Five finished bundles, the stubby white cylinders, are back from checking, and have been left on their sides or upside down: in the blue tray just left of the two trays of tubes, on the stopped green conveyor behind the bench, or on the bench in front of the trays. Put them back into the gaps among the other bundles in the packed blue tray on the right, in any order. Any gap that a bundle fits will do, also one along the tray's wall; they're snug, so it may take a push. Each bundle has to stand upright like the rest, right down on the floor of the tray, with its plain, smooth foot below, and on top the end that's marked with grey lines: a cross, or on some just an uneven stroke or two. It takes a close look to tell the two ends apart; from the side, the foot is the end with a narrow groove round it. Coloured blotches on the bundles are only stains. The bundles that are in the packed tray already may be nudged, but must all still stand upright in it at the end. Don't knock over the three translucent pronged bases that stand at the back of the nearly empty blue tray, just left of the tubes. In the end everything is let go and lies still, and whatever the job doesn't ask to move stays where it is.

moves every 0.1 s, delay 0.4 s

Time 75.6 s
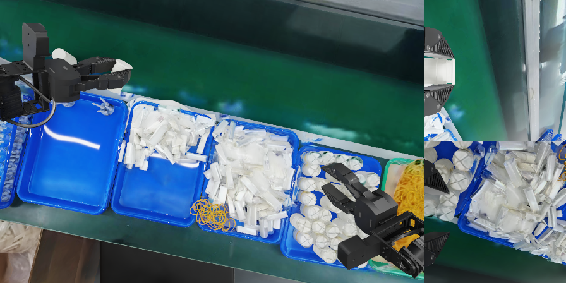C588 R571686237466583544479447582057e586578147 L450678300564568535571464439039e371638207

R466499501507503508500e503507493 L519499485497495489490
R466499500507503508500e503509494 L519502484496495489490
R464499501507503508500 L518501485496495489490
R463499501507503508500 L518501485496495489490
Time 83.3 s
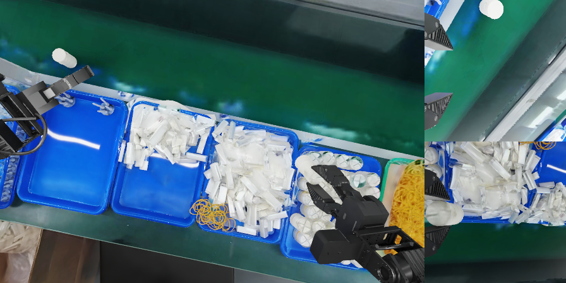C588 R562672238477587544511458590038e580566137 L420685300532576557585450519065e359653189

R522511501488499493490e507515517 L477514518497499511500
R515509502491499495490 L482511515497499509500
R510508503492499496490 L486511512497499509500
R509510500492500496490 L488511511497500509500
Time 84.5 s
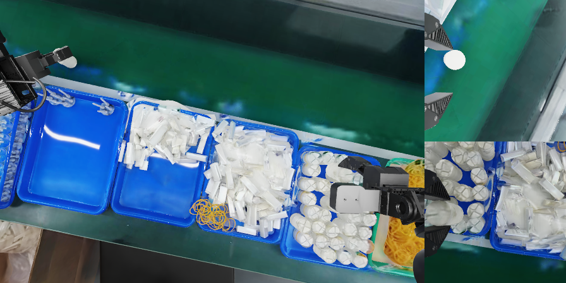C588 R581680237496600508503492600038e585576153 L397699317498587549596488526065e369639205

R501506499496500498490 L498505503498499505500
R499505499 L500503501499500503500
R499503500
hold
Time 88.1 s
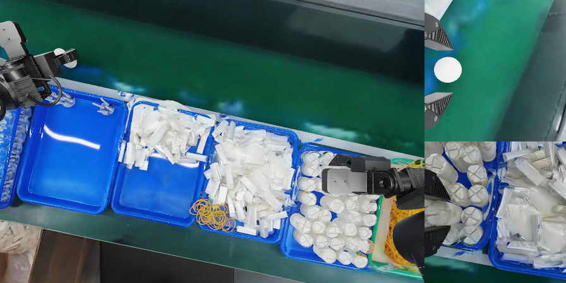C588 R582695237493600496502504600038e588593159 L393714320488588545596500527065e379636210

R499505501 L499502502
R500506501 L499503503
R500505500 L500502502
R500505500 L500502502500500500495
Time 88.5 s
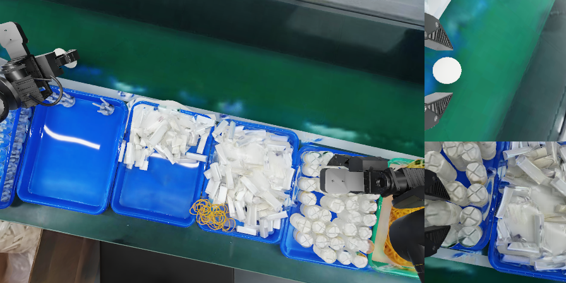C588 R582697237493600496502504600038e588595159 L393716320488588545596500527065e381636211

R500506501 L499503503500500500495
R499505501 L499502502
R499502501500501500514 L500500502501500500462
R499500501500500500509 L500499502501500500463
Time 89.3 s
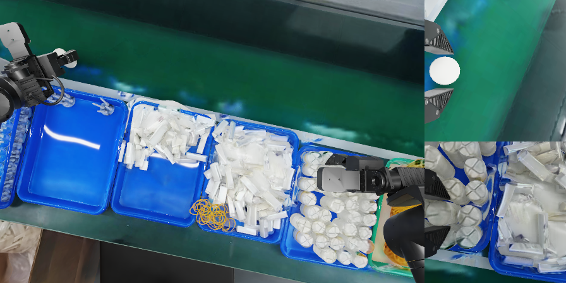C588 R582701237493600496502504600042e588599159 L393718321488588546596500526046e383635212

hold
hold
hold
hold
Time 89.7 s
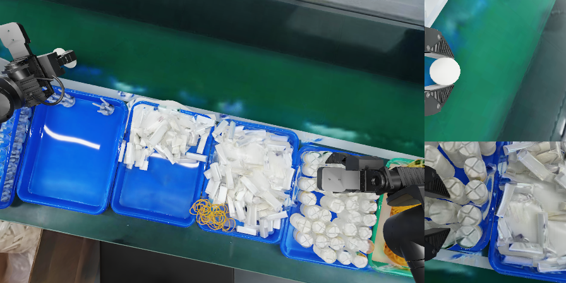C588 R582701237493600496502504600045e588599159 L392718321487588546596500527039e383635212

hold
R500488500 L503486498
R500477500 L507473495
R500476503501502504500 L510464496
R498483502502504508500 L511464496501501498490
R499489501501506508500 L509463497499501493490
R498490502501506508500 L507462498498502490490
R495491502501505508500 L504459501498502490490
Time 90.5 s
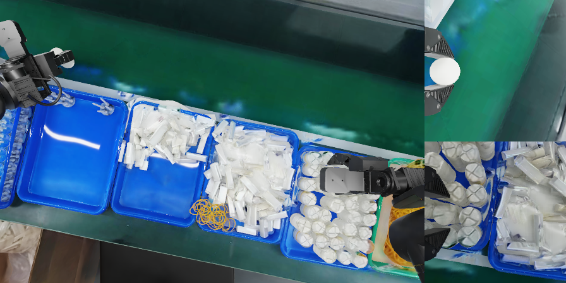C588 R581696237491600496503505600045e588594159 L394712319487588545596501527039e379636211

R499493502501503504500 L501473502499501494490
R496493502501504505512 L506477499498500492490
R490492503501506509512 L514475492496502489490
R491492503501505509509 L514469494498502489490
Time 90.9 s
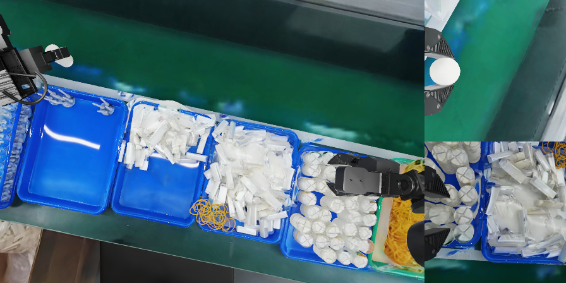C588 R579691237478598498510504599045e588591158 L398698317497591542597492524039e374633210

R489492503501505508500 L519473492497501488490
R486492502501506509500 L523478488496502488490
R486492502501505509500 L524480489497502489490
R485493502501505508500 L526484488497502489490
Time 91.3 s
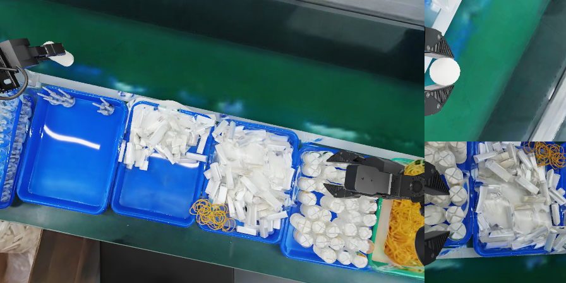C588 R576688238468595501517504599055e588590157 L403688314511592538596480522039e373628212

R484493504501506509500 L530489485497503488490
R483493503501505509500 L532490484497503489490e507516497
R482494503501505508500 L531493483497502490490e507518496
R481494502501505508500 L535493483497502488490
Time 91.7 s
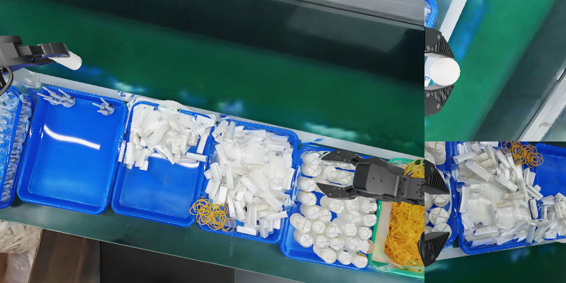C588 R570685239456590505524506597057e588589156 L411679309527591532592465521039e373628211

R482494502501505508500 L532496483496502489490
R489496501501503505500 L521498489498502493490
R488496502501503506500 L521499489498502494490
R482494503501504508500 L528498486497502491490
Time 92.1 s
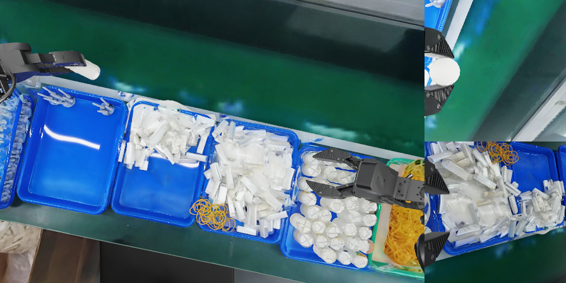C588 R562683240446583511531508595057e588589155 L424675302542587526586452519039e374634210

R479494503501505509500 L534499483497502489490e498512493
R486496502500503506500 L521500488498501493490e493506494
R488496501500503505500 L519503488498502495490
R482494503501504507500 L528501485497502492490
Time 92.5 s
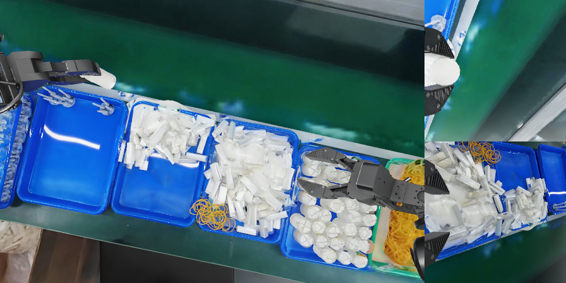C588 R556681241439577515536510593057e588588154 L434674296553582521580443519039e375639208

R480494502501504508500 L534502481496502490490
R487496502501503506500 L522500488497502493490
R487496502501503506500 L521501489498502493490e500506496
R483495503501505508500 L528500486497502490490e502509494
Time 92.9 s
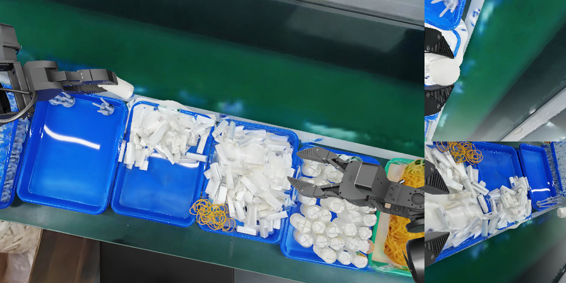C588 R549679242432571520541514590057e588588153 L445674291563576517573435519039e374643205

R480494502501505509500 L532505481496503490490
R486496501500503505500 L522503487497501494490
R487496501501503506500 L522501488497501493490
R483493503501504508500 L528499485497502489490
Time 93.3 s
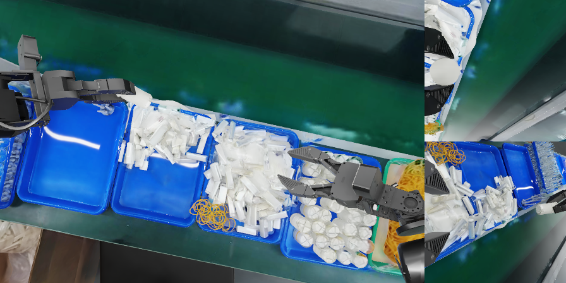C588 R543677244427563525545517588057e588589153 L456674285573568512565427520039e376648203

R481494502501505509500 L533501482496503488490
R479492503501506511500 L531501482495503487490
R479493501501506512500 L532499482495504485490
R484494501501504508500 L523501487496503489490e505502499
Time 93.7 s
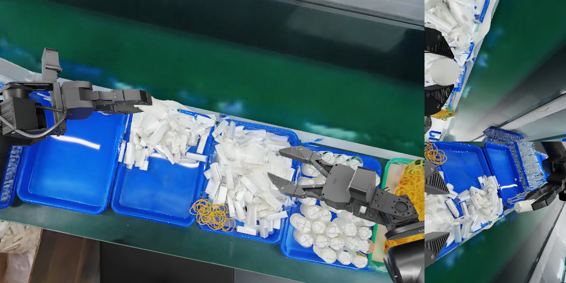C588 R537675244423556531549521585057e588589152 L466675279580559507557421522039e379652201

R485493501501505509500 L520498489495502488490e505499502
R483488504502508513500 L521495489494503485490
R476485502501508514500 L525489486494504483490
R471480502500508514500 L526482486494504483490
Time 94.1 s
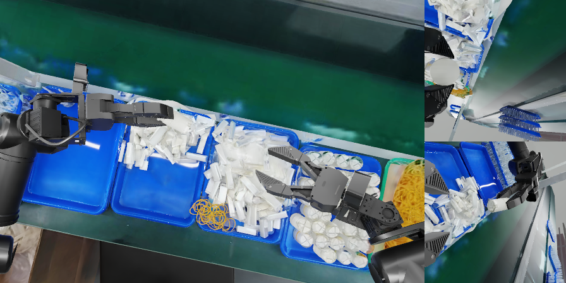C588 R529673246418544538552527581057e589591152 L479674271590543499541412525039e385657199

R469476503501507514500 L526476487494504483490
R468477502502507514500 L528475486493504483490e519494507
R481486501501504509500 L517486492496502490490e509494506
R493496499500501503500 L505501497
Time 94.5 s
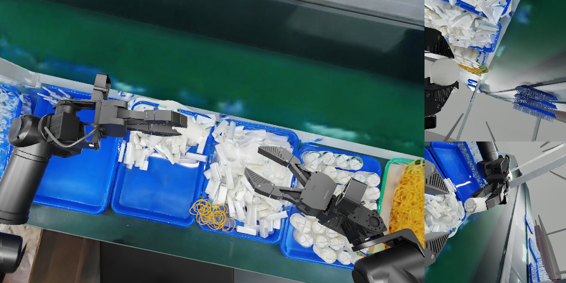C588 R522667247417528549556535575057e589593151 L488670265597521492522407530039e389657199

R499498501
R499498500
hold
hold
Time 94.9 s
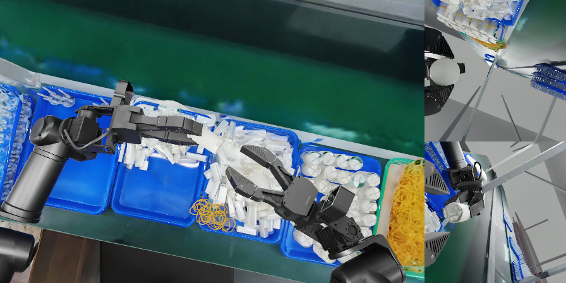C588 R513661248418515556556543571057e589595151 L496663260599502487506407536039e395655201

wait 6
R488502509
R475504517500499500500
R479500514
R486498512501499501493
R486502512500500500493 Le493494504
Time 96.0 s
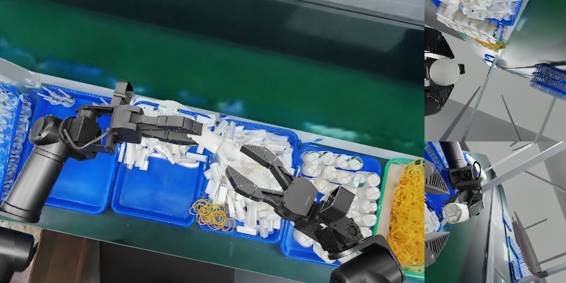C588 R512661249419516556557542571057e589596152 L496663261599502487507407536039e395655201

R490500508500500501470 Le493494504
R497498503500500501473 L501502498
R501500502500500500481 L502499498
R499499501500500500490 L502499498
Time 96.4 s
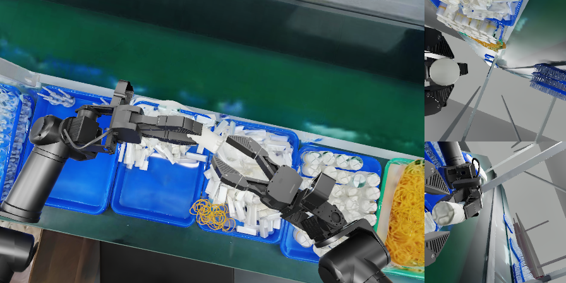C588 R504662254418516555556542571054e589603154 L496663261599501488506407536039e395655201

R499500500500500500490 L501499498
R499500500500500500490 L501500498
L501500498500501500515
L501500498500501500515
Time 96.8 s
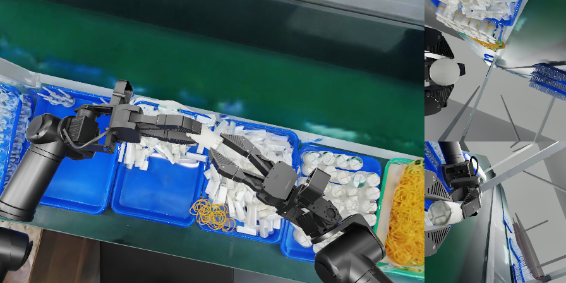C588 R503662255418515555555543571037e589605155 L496663261599502488506407536039e393654202

L502500499500501500513
L502500499500500500506
hold
hold
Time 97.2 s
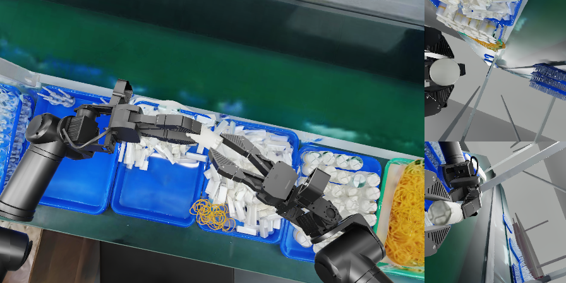C588 R503662256418515555555543571037e589605155 L496663261599502487507407536044e393654202

L499502500
hold
R510498493499500498490 L497501500500500500508
R521496487498500497490 L495501500500500500508
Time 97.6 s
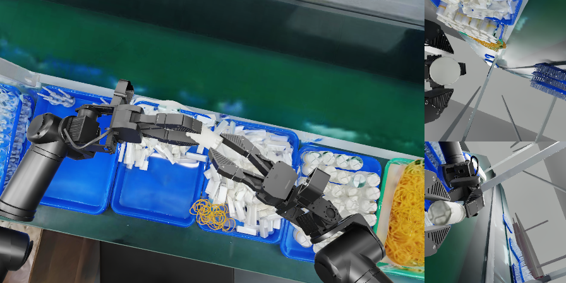C588 R502662256418515555556543571037e589604155 L497663261599502487507407536053e393654202

R529497484494500491490 L493500501500500500507
R530499482490500485490 L493500501
R532496483491500485490 L494501501
R532496484493501487490 L495500501
R528498486494501489490 L496500501e493495503
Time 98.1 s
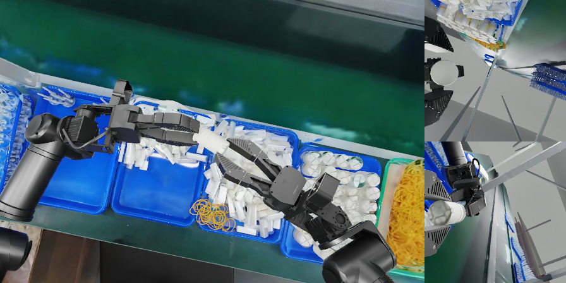C588 R508661252418520554557543570037e589597153 L495663261599502487507407536059e393654202

R528499486494500490490 L496500500e493495503
R531500485494500490490 L497502499
R534500484494501489490 L498500499
R522499490496501493490e492486489 L498500500
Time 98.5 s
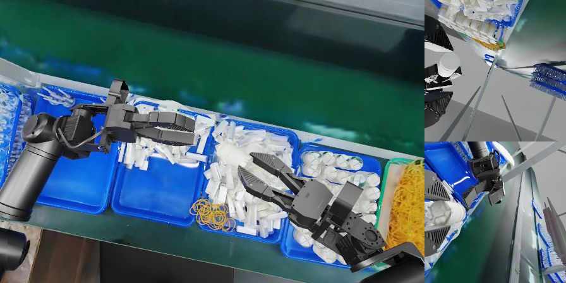C588 R520661244425542550565540564037e585577147 L493663261599502487506407536061e392654202

R522500490496500494490e494490490 L497500500
R528502486495500492490 L497501500
R536503485495501490490 L496501500
R524502490497501494490 L497501500
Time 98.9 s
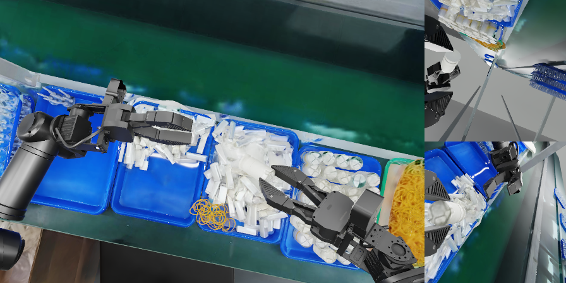C588 R531661238432557546571536561037e580566142 L492663261599502487506407536061e390653203

R525503489496501493490 L497501500
R530505484494500491490 L496500500
R535504484494501490490 L494500500e493495502
R523502490496501494490 L496501500e494495503
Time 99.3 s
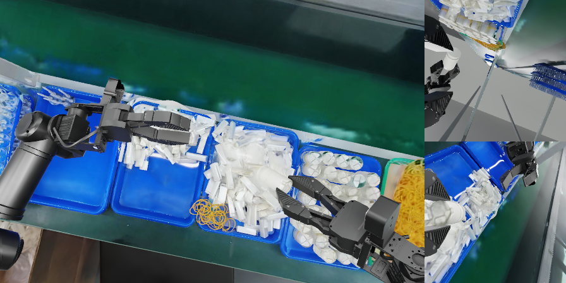C588 R541662232438566542574533559037e576560139 L491663262599502487506407536061e389652203

R524504489496501494490 L497501500
R530507485494500492490 L496500500
R535507483494501490490 L494500500
R523504489496501493490e496496497 L495501500
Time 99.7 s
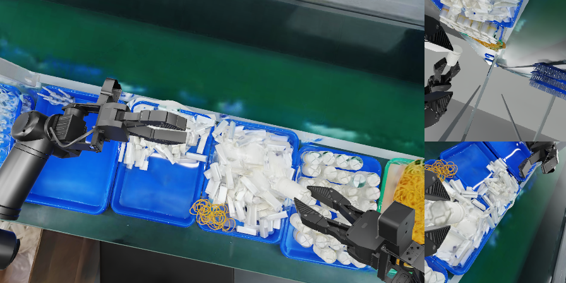C588 R552664226446576537578529556037e573555139 L489663262599502487506407536061e388652203

R523505489495501493490 L496501500
R529507487495500491490 L495501500
R534508485494501489490 L493500500
R523505489496501493490 L495500500
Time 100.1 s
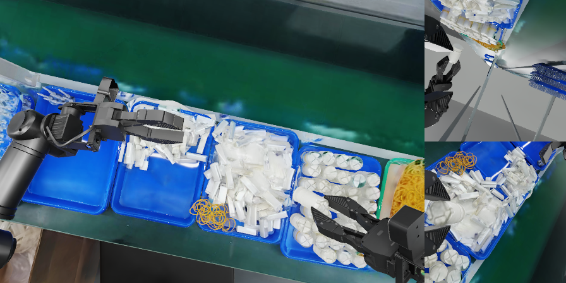C588 R562667220454584530581525554037e570552139 L487663262599502487506407536061e386651204

R521507489495500493490 L496501500
R528511486493501489490 L495501499
R528511487493501489490 L494500500
R522510489493500490490 L493500501
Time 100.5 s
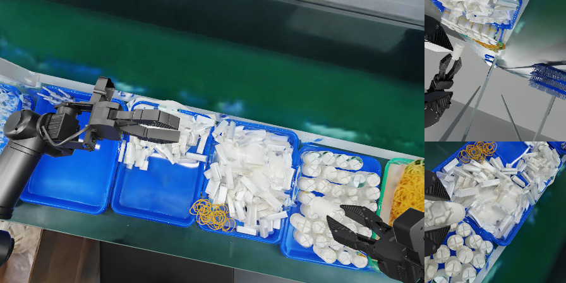C588 R573670215465590524584519552037e569551141 L485663262599502487506407536061e386651204

R519511491493500490490 L494500500
R515510493494500492490 L495501501
R512508494496500493490e501501507 L496501500
R509508496496500493490e501501507 L496500500
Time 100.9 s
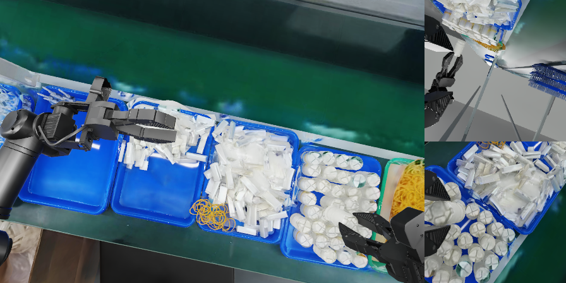C588 R582674210477596515586512550037e567549144 L483662262599502487506407536061e385650204

R503508498496500495490 L496500500
R502507499497500496490 L497500500
R502507498497500496490 L497501500
R502507498497500496490 L497501500
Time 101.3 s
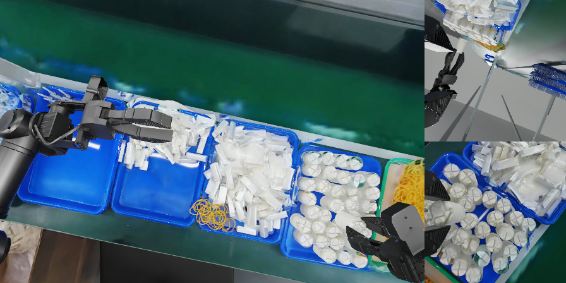C588 R588678207489599508587506549037e567549149 L481662263599502487506407536061e384650204

R502507498497500496490 L497501500e495495502
R502506498497500497490 L497500500e495495503
R500503499 L499501499
hold
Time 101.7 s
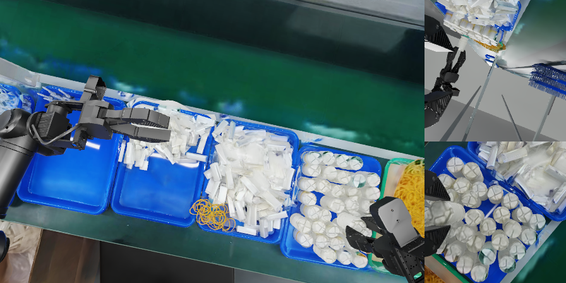C588 R590681206496600503587502548037e567549153 L480662263599502487506407536061e384649204

hold
hold
hold
hold
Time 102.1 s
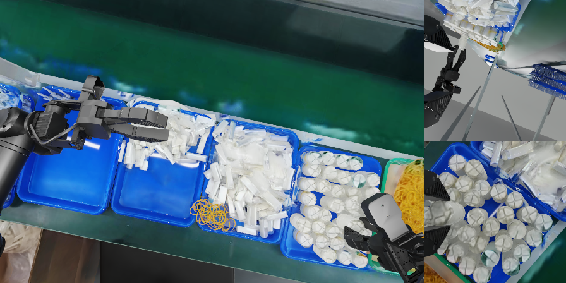C588 R590683205499600500587501549037e567550156 L479662263599502487507407536061e382648205

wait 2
R502502500
R503505499
R502506499501500500490
R501507499
R500507499
R499505499
